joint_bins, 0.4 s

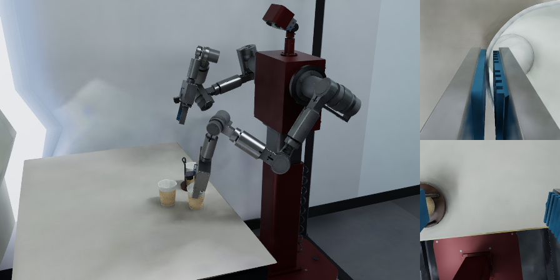R joints 165 -94 48 97 51 -132 -100, 403 -197 242, 30 6 -95, -15 -98 -11, 74. L joints -123 -90 120 -92 -29 103 -19, 466 197 78, 12 -32 -94, -37 -89 26, 4. Camera 946 1680 857, -32 -88 -34, -94 34 0

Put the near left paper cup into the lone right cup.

128 128 128 128 128 128 128 255 125 128 128 126 127 132 126 5
